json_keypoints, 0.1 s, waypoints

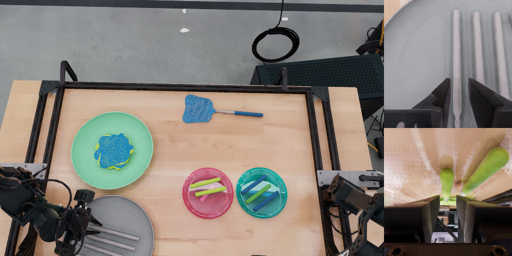R -260 -161 23, -1 80 -60, -100 -1 0, 21. L -106 237 43, -14 -64 -75, -98 22 -1, 17. Camera -189 -28 1021, 37 0 -93, 2 -100 1
{"right": {"points": [-258.7, -257.0, 95.9, -239.6, -161.1, 23.3, -280.8, -161.7, 23.4]}, "left": {"points": [-90.2, 314.7, 133.5, -124.4, 241.5, 43.0, -88.5, 233.3, 43.5]}}

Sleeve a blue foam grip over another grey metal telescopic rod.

{"right": {"points": [-233.9, -261.9, 122.8, -215.5, -165.9, 50.1, -256.8, -166.8, 50.3]}, "left": {"points": [-90.7, 314.1, 133.4, -125.4, 240.6, 43.1, -88.9, 232.4, 43.5]}}
